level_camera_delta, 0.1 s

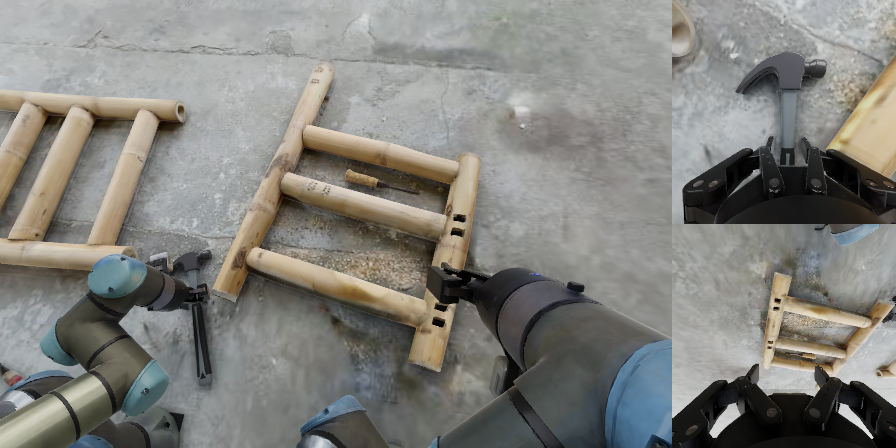R 163 449 103, 4 88 47, -99 -2 12, 87. L -417 837 124, 0 100 0, 96 0 27, 47. Camera 857, -6 93 37, 100 6 0

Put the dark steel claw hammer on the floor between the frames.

L500500500500500500459
